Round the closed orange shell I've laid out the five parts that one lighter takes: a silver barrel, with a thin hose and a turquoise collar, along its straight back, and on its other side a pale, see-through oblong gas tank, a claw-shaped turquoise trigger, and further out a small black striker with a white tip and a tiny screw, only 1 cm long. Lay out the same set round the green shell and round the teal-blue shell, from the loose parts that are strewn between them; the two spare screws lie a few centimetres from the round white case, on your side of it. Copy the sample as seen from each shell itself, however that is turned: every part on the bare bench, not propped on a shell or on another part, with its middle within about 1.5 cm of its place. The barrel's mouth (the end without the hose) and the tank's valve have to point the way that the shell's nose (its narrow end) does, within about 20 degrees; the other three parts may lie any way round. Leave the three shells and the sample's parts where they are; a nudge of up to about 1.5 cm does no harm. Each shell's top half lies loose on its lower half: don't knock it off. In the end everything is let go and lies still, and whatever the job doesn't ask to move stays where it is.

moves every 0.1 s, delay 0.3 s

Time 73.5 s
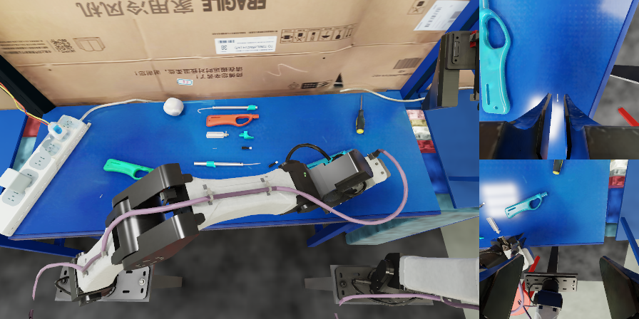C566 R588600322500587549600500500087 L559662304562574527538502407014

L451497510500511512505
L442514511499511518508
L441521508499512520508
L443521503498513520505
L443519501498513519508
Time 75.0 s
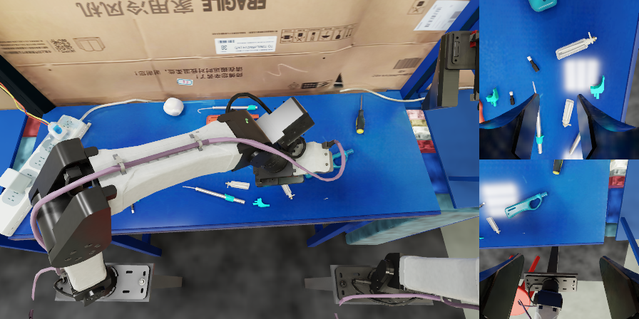C566 R588600322500587549600500500087 L520656313539591511497514401044

L466515499498502512500
L472515498498501511500
L475517496497500510500
L476519496497499510500
L475522496496499511500
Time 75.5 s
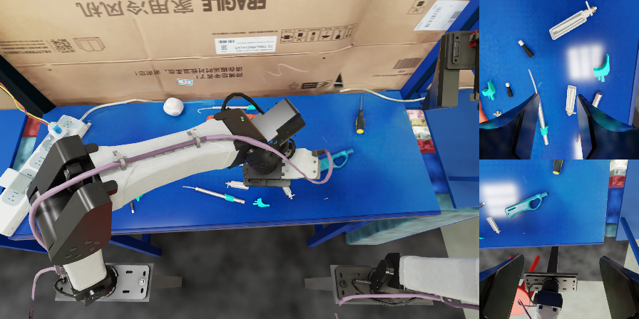C566 R588600322500587549600500500087 L514659313532594508489513401043

L475524496496498511500
L475526496495498512500
L476527496495498512500
L476526496495498511500
L477525496496498511500
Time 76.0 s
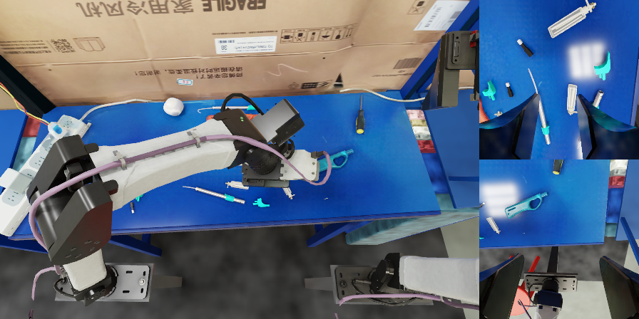C566 R588600322500587549600500500087 L514660313532594508488513402043

L477523497496498510500
L477523496496498510500
L477523496496497510500
L477523496496497510500
L478522496496497510500
L478522496496497510500
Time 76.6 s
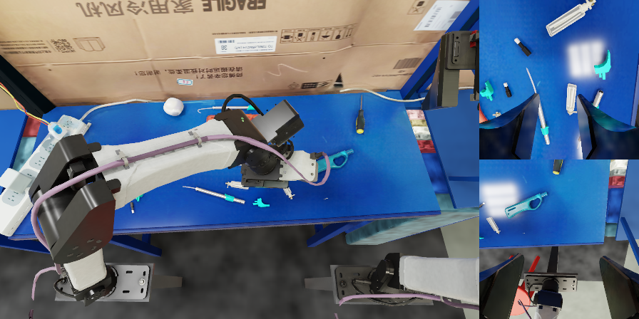C566 R588600322500587549600500500087 L513661313531595507487512402044

L478522496496497510500
L478522496496497510500
L478522496496497510500
L478522496496497510500
L481519497496498509500
L486513498497498507500
L492506498499499504500
L496501498
